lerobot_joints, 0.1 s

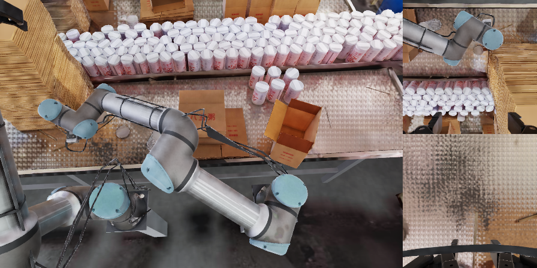R joints 150 -27 38 -109 -102 56, 373 514 41, 24 1 -97, -6 100 0, 48. L joints 87 -116 71 -75 -89 -2, 316 432 652, 50 0 -86, 0 100 0, 88. Camera -190 -13 1020, 47 0 -88, -5 -100 -2
{"right_j1.pos": 150.2, "right_j2.pos": -26.6, "right_j3.pos": 37.7, "right_j4.pos": -108.6, "right_j5.pos": -101.5, "right_j6.pos": 56.3, "right_grip.pos": 55, "left_j1.pos": 87.3, "left_j2.pos": -115.6, "left_j3.pos": 70.6, "left_j4.pos": -75.0, "left_j5.pos": -88.7, "left_j6.pos": -2.3, "left_grip.pos": 100}

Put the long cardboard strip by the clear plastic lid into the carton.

{"right_j1.pos": 150.2, "right_j2.pos": -26.6, "right_j3.pos": 37.7, "right_j4.pos": -108.6, "right_j5.pos": -101.5, "right_j6.pos": 56.3, "right_grip.pos": 52, "left_j1.pos": 87.3, "left_j2.pos": -115.6, "left_j3.pos": 70.6, "left_j4.pos": -75.0, "left_j5.pos": -88.7, "left_j6.pos": -2.3, "left_grip.pos": 100}
